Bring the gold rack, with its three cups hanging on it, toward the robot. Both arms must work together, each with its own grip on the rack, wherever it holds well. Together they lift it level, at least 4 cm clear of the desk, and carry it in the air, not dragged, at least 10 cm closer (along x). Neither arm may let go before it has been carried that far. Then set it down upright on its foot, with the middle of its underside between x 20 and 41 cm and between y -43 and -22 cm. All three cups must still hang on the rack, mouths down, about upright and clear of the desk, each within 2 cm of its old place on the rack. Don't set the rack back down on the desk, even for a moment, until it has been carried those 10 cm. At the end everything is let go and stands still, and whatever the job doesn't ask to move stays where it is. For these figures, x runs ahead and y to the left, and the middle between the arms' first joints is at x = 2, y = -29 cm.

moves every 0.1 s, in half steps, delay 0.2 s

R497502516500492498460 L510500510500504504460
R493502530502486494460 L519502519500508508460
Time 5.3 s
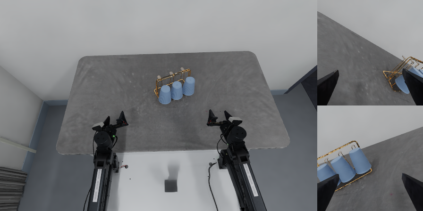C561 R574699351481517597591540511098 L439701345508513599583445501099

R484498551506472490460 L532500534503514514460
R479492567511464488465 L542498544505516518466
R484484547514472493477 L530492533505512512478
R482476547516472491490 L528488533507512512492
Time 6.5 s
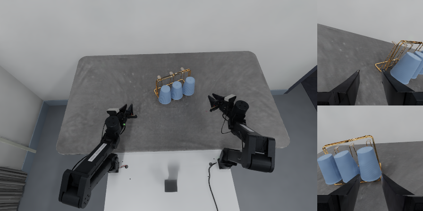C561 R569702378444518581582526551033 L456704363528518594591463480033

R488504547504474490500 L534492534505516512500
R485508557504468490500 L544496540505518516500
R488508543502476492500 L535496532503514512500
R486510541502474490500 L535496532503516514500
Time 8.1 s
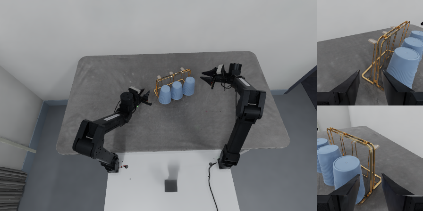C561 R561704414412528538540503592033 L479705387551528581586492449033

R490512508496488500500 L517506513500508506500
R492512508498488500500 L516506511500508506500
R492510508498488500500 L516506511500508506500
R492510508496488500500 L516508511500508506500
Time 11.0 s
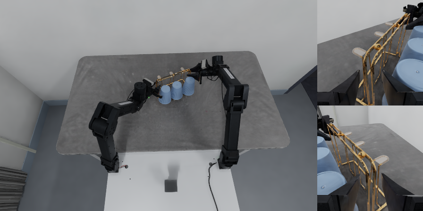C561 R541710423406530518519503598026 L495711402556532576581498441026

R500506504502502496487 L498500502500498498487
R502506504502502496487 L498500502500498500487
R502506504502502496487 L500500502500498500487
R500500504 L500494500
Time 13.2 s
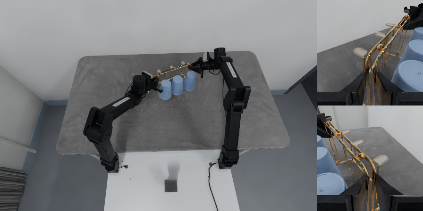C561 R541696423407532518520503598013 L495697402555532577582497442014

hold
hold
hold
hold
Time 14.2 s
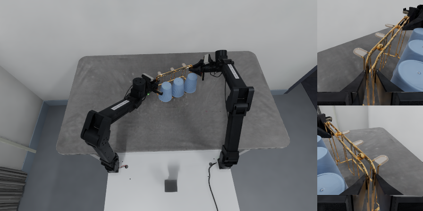C561 R542695417407531519520503598013 L496696396556532576581497441014

R501502434 L501504434
R503502444 L501504444
R503504444 L501508446
R503514436 L501516436
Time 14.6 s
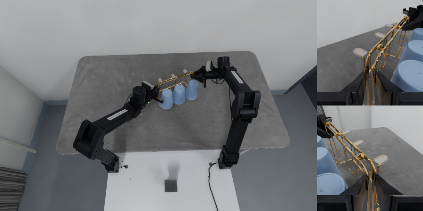C561 R542695405407531519521503598013 L497695384556531576581497441014

R501512446 L499516446
R500532462 L498536462
R499556470 L499560470
R499554478 L497554478
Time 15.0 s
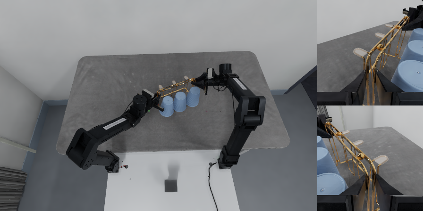C561 R543697394407531519521502598013 L497697373557531577581498441014

R498538490 L496540492
R498530500 L496534500
R498530502 L496534502
R496528500 L494530500
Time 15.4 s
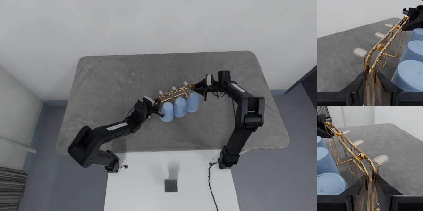C561 R544705390407531519521502598013 L498705370557531576581498441014

R496522500 L494524500
R496518500 L494520500
R496514500 L496516500
R496512500 L496514500
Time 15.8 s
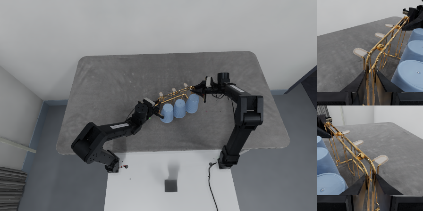C561 R544709390407531519521502598013 L498710370557530577581498441014

R496508500500498500518 L494510500498496502519
R496508500500498500518 L494510500498496502519
R496508500500498498515 L494510500498496504515
R494514498 L492520498494498506500
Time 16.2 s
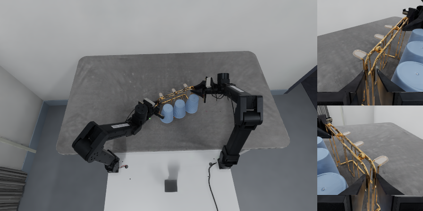C561 R544709390406530519521501598021 L498709370557529577581498441023

R494514498 L494522498494498506500
R498512498 L496516498
R500506500 L496510498
R512498497 L490500490
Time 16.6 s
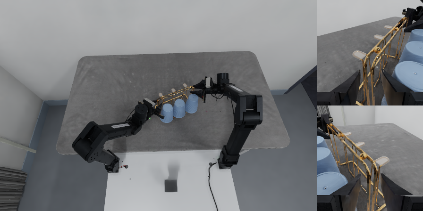C561 R543710390407530518520501598030 L498710370556530577581498442031

R522490495 L485492479
R538480494 L477480469
R543472490 L476480465
R537472488 L478484467
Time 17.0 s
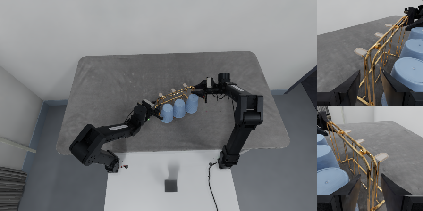C561 R547709390407532519521502598030 L495708366556531577581498442031

R539458486 L476472465
R543442486 L474454461
R529456487 L483468473
R509482488 L492494490
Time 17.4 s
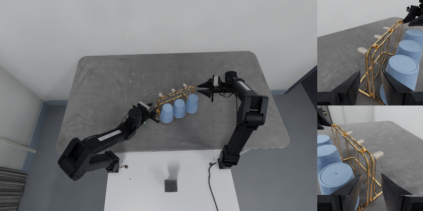C561 R555704389407533519521501598030 L491703361556530577581499442031

R498496494 L498504500
R496494498
R498494498 L502496500
R498496498 L502496500
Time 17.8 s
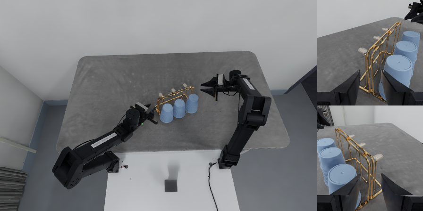C561 R557700388407532519520501598030 L489701358555532577581499442031

R498496498 L500496502
L500496502
L502496500
hold
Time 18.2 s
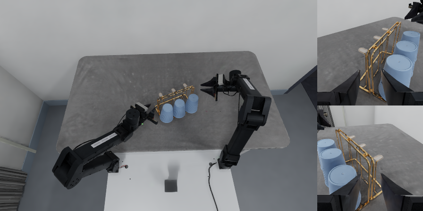C561 R557700388407531519520501598030 L489701358555532577581499442031

hold
hold
hold
hold
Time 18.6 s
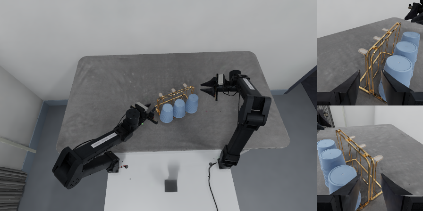C561 R557700388407531518520501598030 L489700358556531577581498442031

hold
hold
hold
hold
